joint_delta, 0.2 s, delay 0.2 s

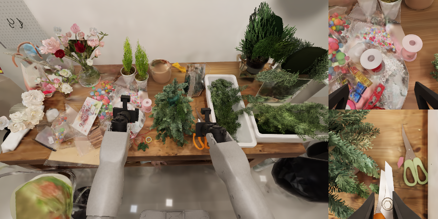R joints 5 -6 13 97 -21 -51 -13, 549 -123 176, 60 13 -79, 9 -99 -10, 22. L joints -1 7 -2 -90 0 39 0, 633 262 207, 77 5 -63, -3 -99 -11, 81. Torso joints -151. Base. Head 0 57. Camera 159 58 949, 54 1 -84, 0 -100 -1

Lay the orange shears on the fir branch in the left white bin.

R469435456488464481535478 L579476484634501481500499 B500500500
